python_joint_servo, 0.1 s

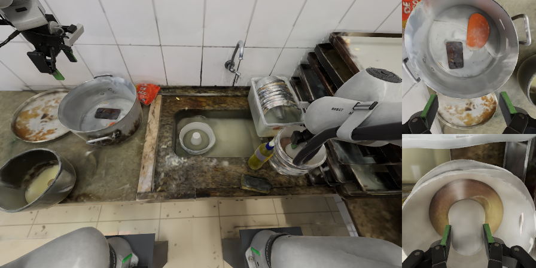R joints -3 -17 -22 -156 -10 139 -13, 355 -435 296, -1 -1 -100, 0 -100 1, 50. L joints 28 5 -15 -104 2 109 110, 570 420 471, 0 1 -100, -100 9 0, 90. Camera 73 1 864, 51 -6 -86, -4 -100 5
right.servo_j([-0.045, -0.299, -0.380, -2.726, -0.182, 2.435, -0.235])
right.gripper.move(0.050)
left.servo_j([0.485, 0.091, -0.258, -1.819, 0.031, 1.909, 1.915])
left.gripper.move(0.090)

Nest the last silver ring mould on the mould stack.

right.servo_j([-0.045, -0.303, -0.381, -2.727, -0.179, 2.432, -0.238])
right.gripper.move(0.024)
